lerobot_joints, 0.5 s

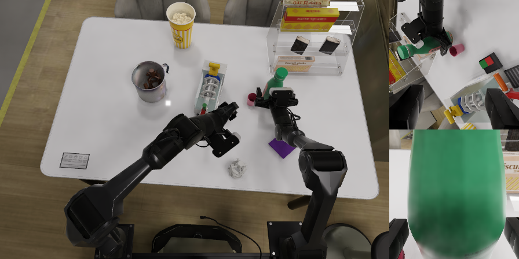R joints 3 128 -70 1 -40 2, 569 -243 70, 95 8 -32, 8 -100 0, 89. L joints -46 100 -96 2 49 97, 339 -32 279, 51 -48 -72, -35 64 -68, 56. Camera 13 40 978, 38 1 -92, 6 -100 1
{"right_j1.pos": 3.2, "right_j2.pos": 127.9, "right_j3.pos": -70.0, "right_j4.pos": 0.8, "right_j5.pos": -39.9, "right_j6.pos": 2.1, "right_grip.pos": 99, "left_j1.pos": -46.1, "left_j2.pos": 100.0, "left_j3.pos": -95.8, "left_j4.pos": 2.4, "left_j5.pos": 48.7, "left_j6.pos": 97.5, "left_grip.pos": 62}

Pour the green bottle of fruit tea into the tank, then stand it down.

{"right_j1.pos": 3.3, "right_j2.pos": 127.7, "right_j3.pos": -70.0, "right_j4.pos": 0.8, "right_j5.pos": -39.9, "right_j6.pos": 2.1, "right_grip.pos": 95, "left_j1.pos": -46.1, "left_j2.pos": 100.0, "left_j3.pos": -95.8, "left_j4.pos": 2.4, "left_j5.pos": 48.7, "left_j6.pos": 97.5, "left_grip.pos": 63}
